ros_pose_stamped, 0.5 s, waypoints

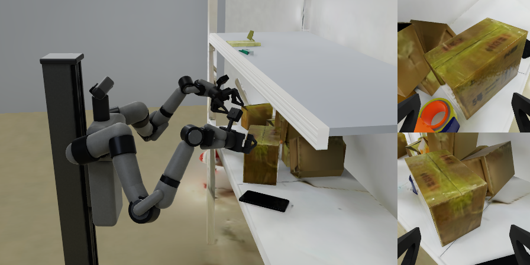R 552 -83 215, 62 72 -31, 76 -65 1, 90. L 533 258 233, 67 -66 -34, -74 -66 -17, 89. Base. Camera 424 -1641 814, -2 94 -34, 100 2 0
right_pose: {position: {x: 0.5523, y: -0.0832, z: 0.2155}, orientation: {x: -0.733, y: -0.342, z: -0.534, w: 0.245}}
right_gripper: {position: 0.0895}
left_pose: {position: {x: 0.5334, y: 0.2579, z: 0.2330}, orientation: {x: 0.727, y: -0.379, z: 0.548, w: 0.169}}
left_gripper: {position: 0.0892}
base: {forward: 0.0000, left: 0.0000, turn_left: 0.000}

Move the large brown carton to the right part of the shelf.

right_pose: {position: {x: 0.5533, y: -0.0658, z: 0.2024}, orientation: {x: -0.744, y: -0.341, z: -0.528, w: 0.227}}
right_gripper: {position: 0.0893}
left_pose: {position: {x: 0.5413, y: 0.2513, z: 0.2214}, orientation: {x: 0.729, y: -0.390, z: 0.542, w: 0.149}}
left_gripper: {position: 0.0894}
